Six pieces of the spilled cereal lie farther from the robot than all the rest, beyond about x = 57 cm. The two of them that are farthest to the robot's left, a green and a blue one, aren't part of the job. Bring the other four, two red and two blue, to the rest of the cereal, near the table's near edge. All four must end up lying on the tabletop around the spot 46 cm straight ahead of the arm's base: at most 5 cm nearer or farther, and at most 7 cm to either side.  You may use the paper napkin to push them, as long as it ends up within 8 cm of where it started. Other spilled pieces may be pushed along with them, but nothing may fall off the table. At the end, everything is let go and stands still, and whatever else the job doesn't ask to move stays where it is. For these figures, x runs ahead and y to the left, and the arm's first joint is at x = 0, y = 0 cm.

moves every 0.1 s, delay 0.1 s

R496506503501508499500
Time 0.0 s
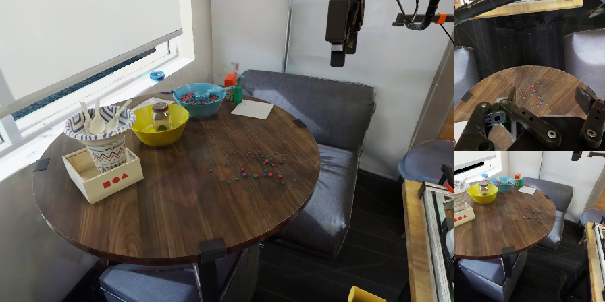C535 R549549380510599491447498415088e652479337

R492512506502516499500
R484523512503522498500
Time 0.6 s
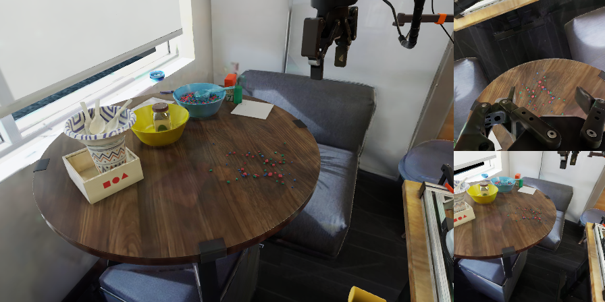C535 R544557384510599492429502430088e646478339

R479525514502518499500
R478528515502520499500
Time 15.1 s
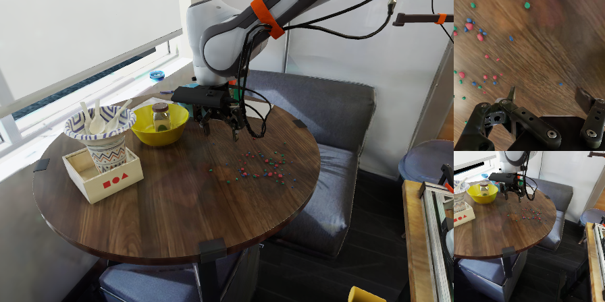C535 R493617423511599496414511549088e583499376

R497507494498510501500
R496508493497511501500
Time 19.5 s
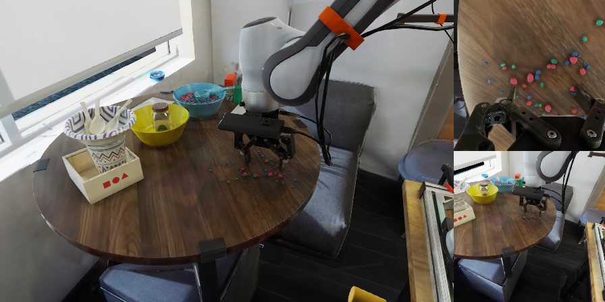C535 R522622397509599493413512547088e601483363

R546503486501492498500
R543502487501494498500
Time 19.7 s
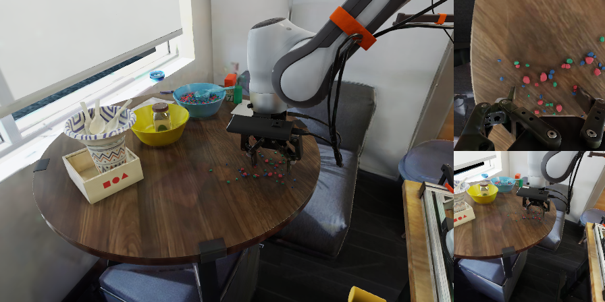C535 R526622395510599493411512545088e603482361

R539503488501495499500
R531505491501496499500
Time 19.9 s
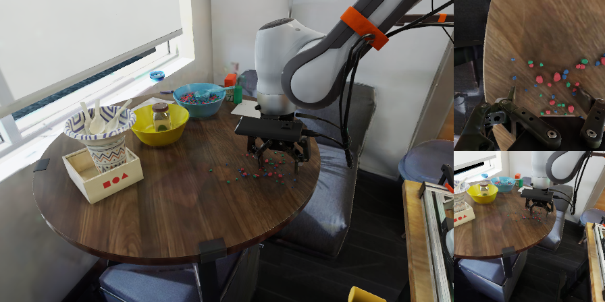C535 R530622394510599494411512543088e606481360

R524507494501496499500
R517497497501497499500
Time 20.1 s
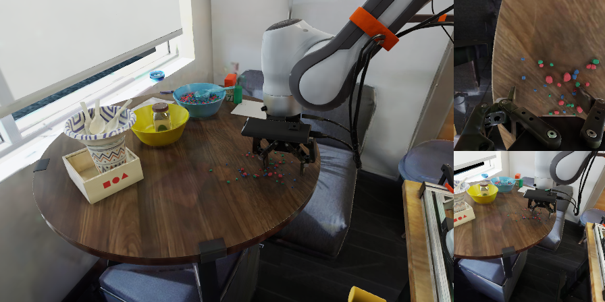C535 R532622393510599494410512543088e608480359

R513488499500497498500
R506473502500505498500
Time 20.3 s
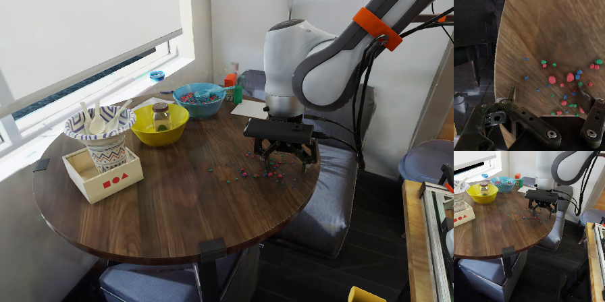C535 R533622392510599494410511542088e609480359

R500460505500513498500
R494459517500518499500
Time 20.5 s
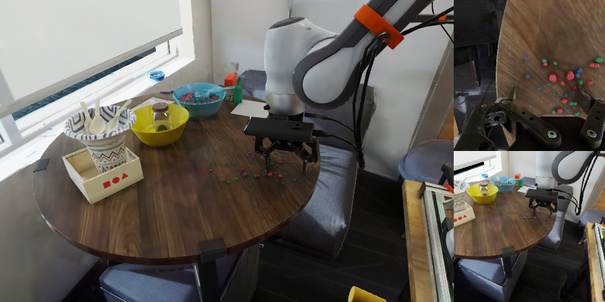C535 R533620393510599494411512544088e610480358

R490465527500519499500
R490474534499519499500
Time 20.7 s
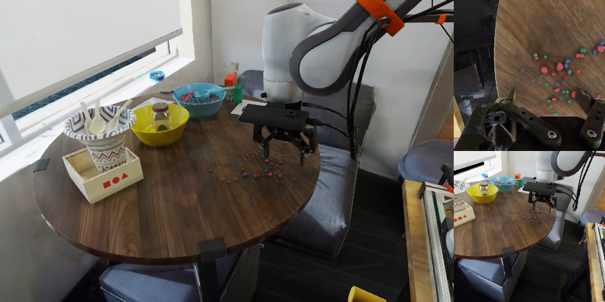C535 R531614395509599494415511552088e612479358

R492486540499519498500
R492495543498519498500
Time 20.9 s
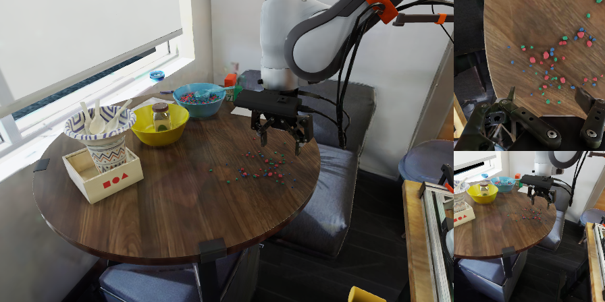C535 R530610401508600494420510560088e612479358

R491502544498519497500
R489507541497518497500
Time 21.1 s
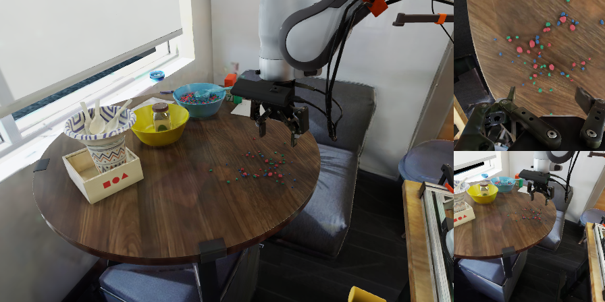C535 R529608408507600494426509567088e611479360

R487508536497517497500
R487508530497514498500
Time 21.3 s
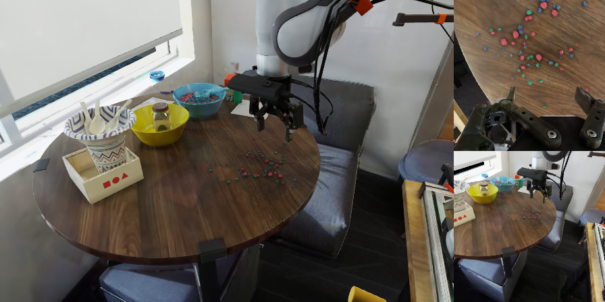C535 R527609414506600493432509573088e608481363

R488508524497512498500
R490507518497510498500
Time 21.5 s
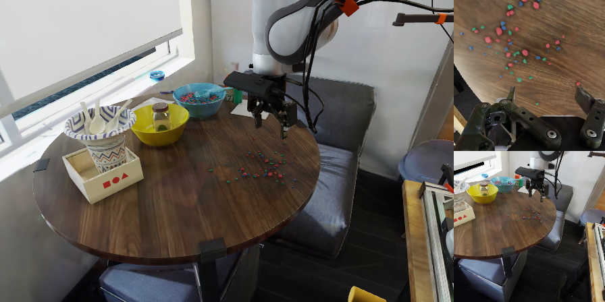C535 R526610419506600492437510577088e605482366

R494506512497508498500
R493507507497508498500
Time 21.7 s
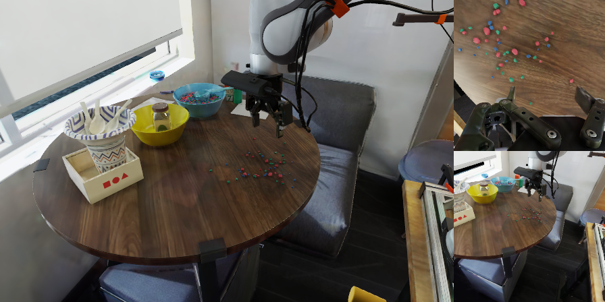C535 R524612423505600492441510580088e603484368

R493507504497509498500
R492506503497510498500
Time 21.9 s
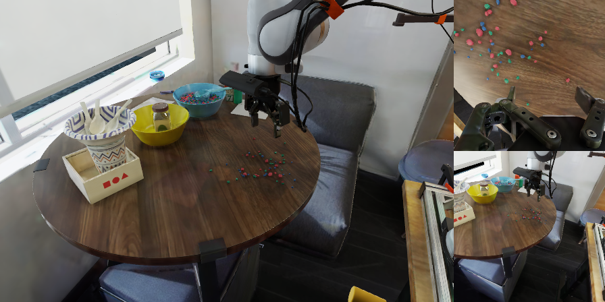C535 R523613424505599492444510582088e602485369

R492507503498510499500
R492507503498510499500
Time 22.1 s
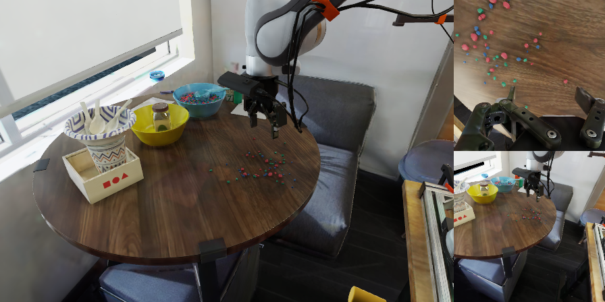C535 R522614425505599491447510584088e600485370

R492508503498510499500
R494506502498507499500
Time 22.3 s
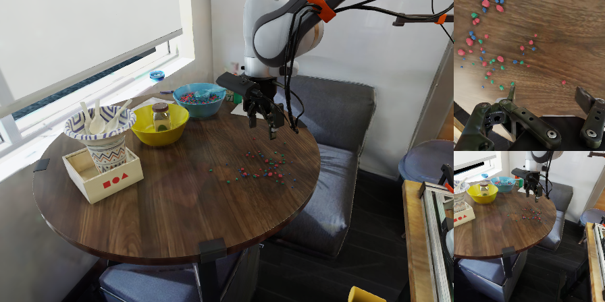C535 R521615425505599491451511587088e599486370

R496506501498505499500
R497505500498503499500
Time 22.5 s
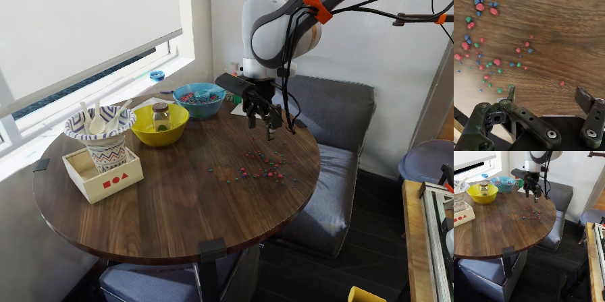C535 R520615425505599490454511588088e598487371

R498505499
R500500500500500500500
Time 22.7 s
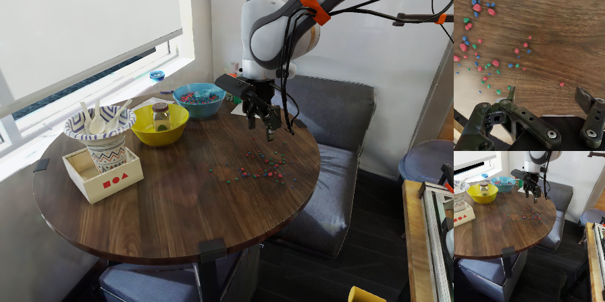C535 R520616426505599490455511588088e598487371

R500500500
hold
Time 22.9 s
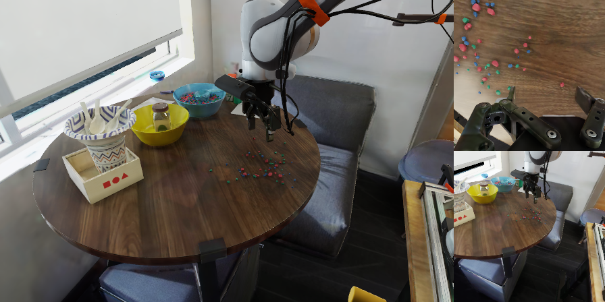C535 R520617426505599490455511588088e597487372

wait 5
R499502500
R498505501500501500500
R498507500
R498510500499503500500
R497512500499503500500
R497512500499503500500
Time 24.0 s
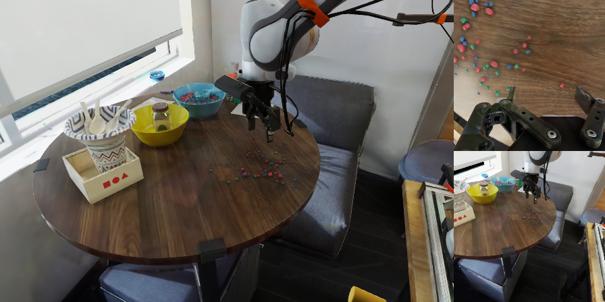C535 R520617426505599490455511589088e597488372

R497513500499503500500
R497513500
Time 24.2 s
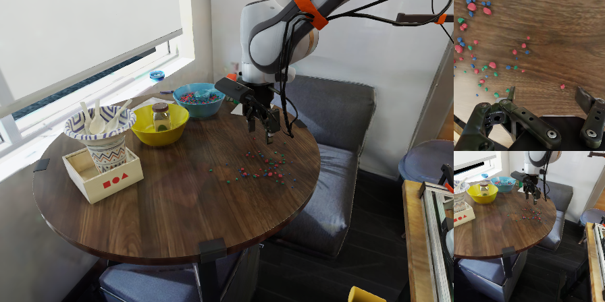C535 R520619426506599490456511589088e597488372

R497512500
R497510500
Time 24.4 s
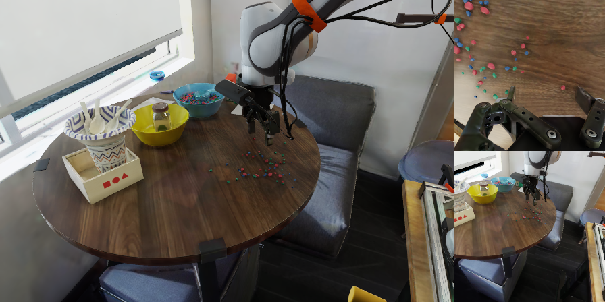C535 R520620426506599490456512589088e596489373

R497509500
R497509500
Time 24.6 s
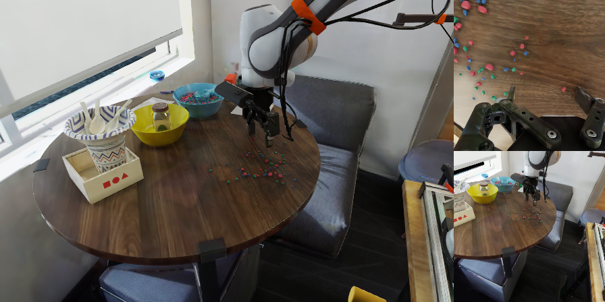C535 R520621426506599490456512589088e595489373

R497509500
R497509500
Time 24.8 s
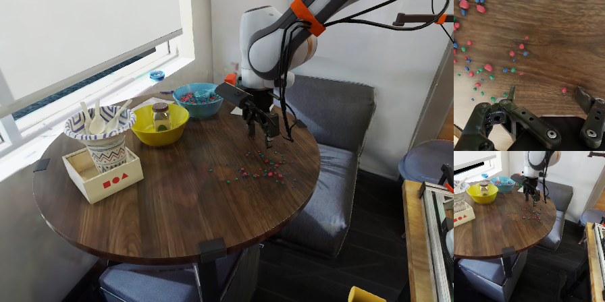C535 R520622426506599490456512589088e595489373

R497509499
R497511499
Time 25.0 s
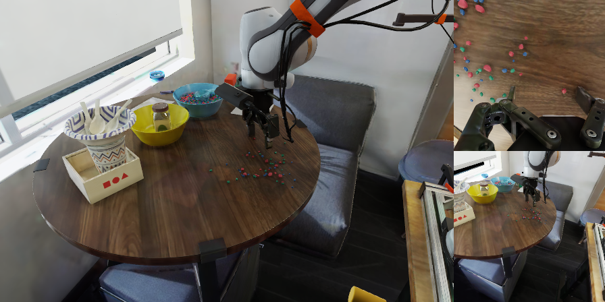C535 R520622426506599490456511589088e595489373

R497513499
R498514499
R498516499
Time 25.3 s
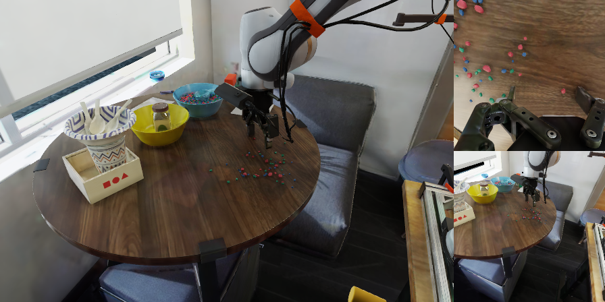C535 R520622426505599490456511589088e595489374

R500500500500500500500
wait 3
R503501496
R506501492498500500500
R510504485
R514505479
R519505471498499500500
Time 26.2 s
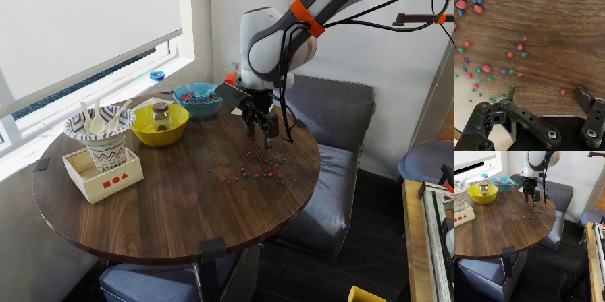C535 R520622426505599491456511589088e595489373

R524504464
R526503460498498499500
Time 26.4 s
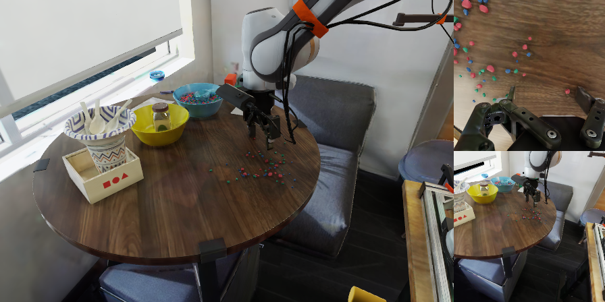C535 R521622424505599491456511589088e596488372

R527501459
R526500460
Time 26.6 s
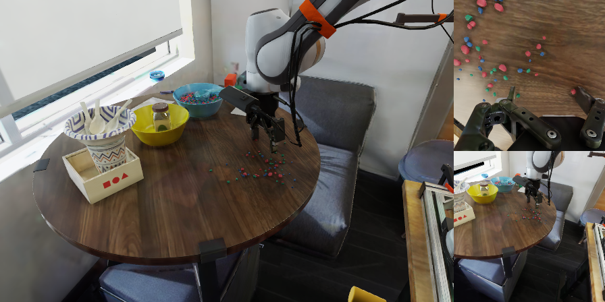C535 R523622420505599490455511588088e598487371

R526501461
R525503462499500500500
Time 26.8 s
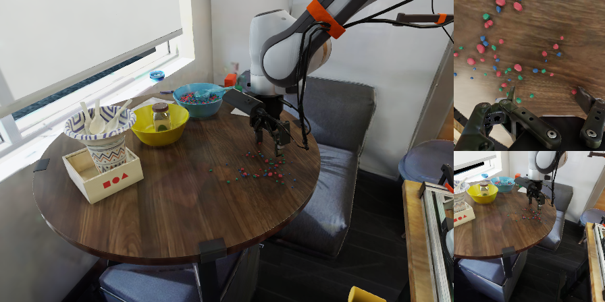C535 R526622416506599490454512588088e600485369

R525505462
R525504462499499500500
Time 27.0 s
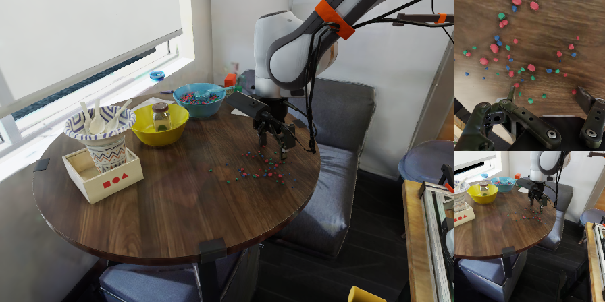C535 R528622412506599490453512588088e602484367

R525505461
R526507461499499499500
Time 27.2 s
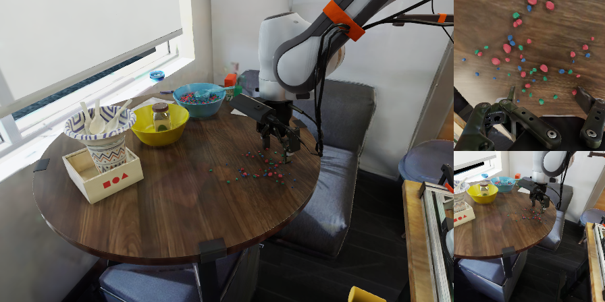C535 R530622408506599490452511587088e604483365

R527508461
R526507463499499499500
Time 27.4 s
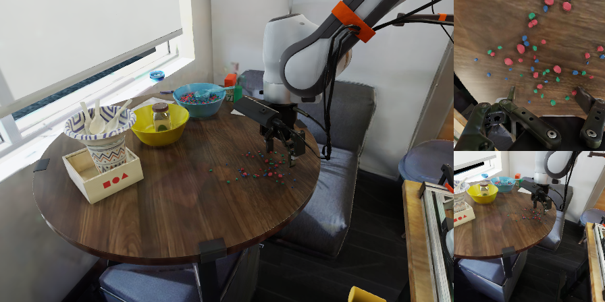C535 R532622404505599491451511587088e606481363

R526509464
R523510469
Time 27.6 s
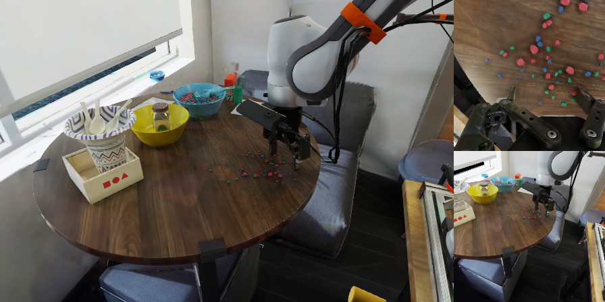C535 R534622401505599491451511586088e608481361

R520509474
R516500481
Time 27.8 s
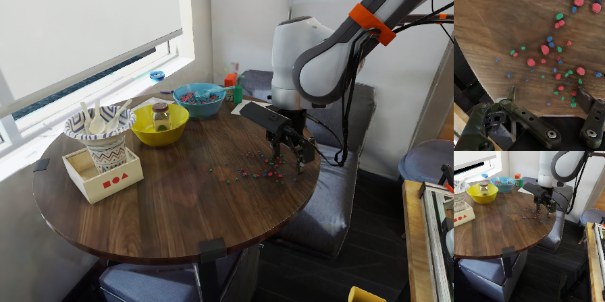C535 R536622398505599491450510586088e610480360

R513493486
R509476492499497500500
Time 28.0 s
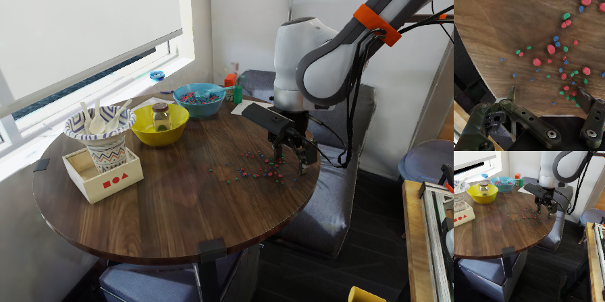C535 R537622397505599491450510586088e611479359

R505460497501493501500
R496450506502490502500
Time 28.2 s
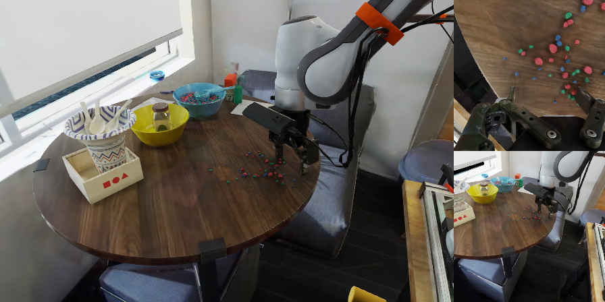C535 R537621397505600491449510586088e612479358

R489445514503487502500
R480451523504486502500
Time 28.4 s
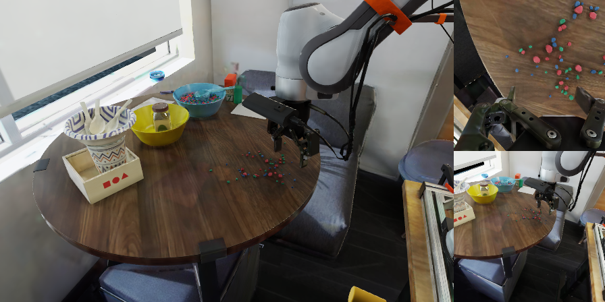C535 R535614398503600493445508583088e616478356

R475459530505485501500
R476471531504486500500
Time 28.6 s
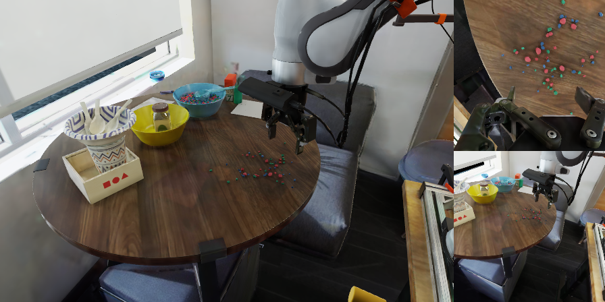C535 R531606401500600495440504580088e618477355

R479481528503488499500
R483490525502490498500
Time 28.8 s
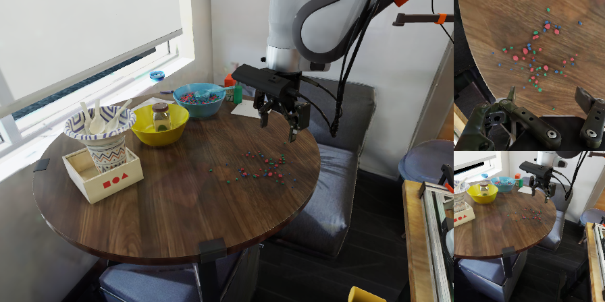C535 R526601405498600498435500576088e618477355

R487496521502492497500
R492501516501494496500
